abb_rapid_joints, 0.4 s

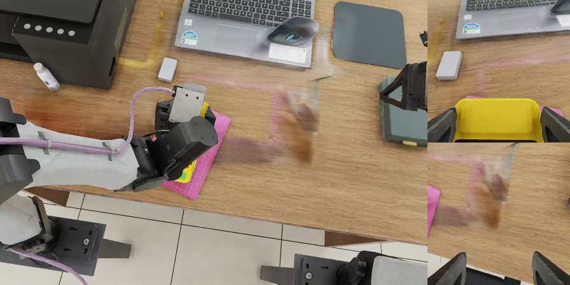R joints -7 84 89 -80 -18 -11, 298 -293 257, 28 27 -92, 15 -96 -24, 53. L joints -57 97 36 20 -44 -30, 302 64 90, 88 -7 -47, -9 -100 -2, 67. Camera -3 8 714, 35 -1 -94, 14 -99 6
T_ROB_R: MoveAbsJ [-6.5,84.4,89.0,-79.8,-17.5,-11.1], vmax, fine, tool0;
T_ROB_R: g_MoveTo 52.7;
T_ROB_L: MoveAbsJ [-56.5,97.3,36.2,19.8,-43.7,-29.9], vmax, fine, tool0;
T_ROB_L: g_MoveTo 67.5;

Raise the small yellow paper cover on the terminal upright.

T_ROB_R: g_MoveTo 53.5;
T_ROB_L: MoveAbsJ [-56.5,97.7,36.1,20.2,-43.7,-30.1], vmax, fine, tool0;
T_ROB_L: g_MoveTo 67.0;
